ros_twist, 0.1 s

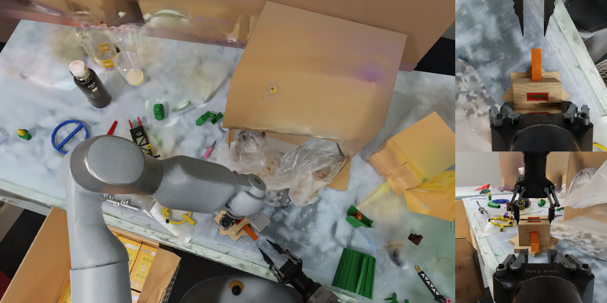R 248 -79 53, 74 63 -26, 65 -76 -1, 32. L 339 3 48, 0 3 -100, -65 76 2, 77. Camera 151 36 1158, 34 -1 -94, -4 -100 0

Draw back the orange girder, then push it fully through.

right_twist: {linear: {x: 0.010, y: 0.006, z: 0.000}, angular: {x: 0.00, y: 0.00, z: 0.00}}
right_gripper: {position: 0.032}
left_twist: {linear: {x: 0.000, y: 0.000, z: 0.000}, angular: {x: 0.00, y: 0.00, z: 0.00}}
left_gripper: {position: 0.034}
